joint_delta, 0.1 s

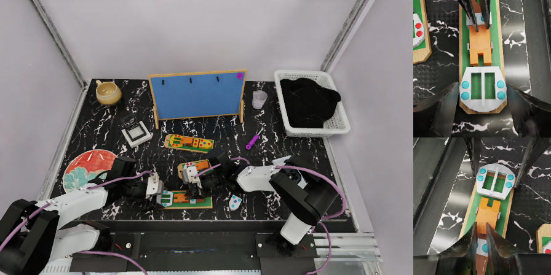R joints 45 99 38 17 -53 -37, 160 29 50, -26 87 -42, 96 29 0, 8. L joints -21 70 18 -6 53 54, 158 117 38, 1 -86 -51, -100 1 -4, 61. Camera -124 -21 889, 54 -2 -84, 0 -100 2

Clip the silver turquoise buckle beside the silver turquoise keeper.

R494530484492521497499 L489523497531479473489
